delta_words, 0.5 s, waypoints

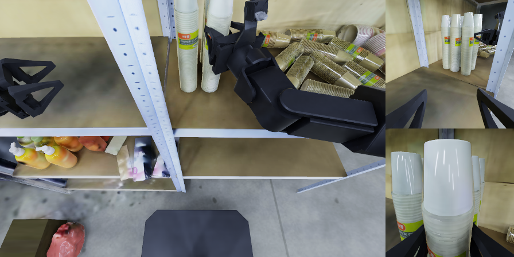R 54 218 377, -44 -11 89, 90 0 44, 45. L -302 262 280, 82 -1 57, 57 0 -82, 68. Base. Camera 406, 0 87 49, 100 0 0

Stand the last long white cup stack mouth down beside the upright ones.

R down 2 away 4 tipaway 1 close 6 L right 0 tipaway 0 open 1 B500500500
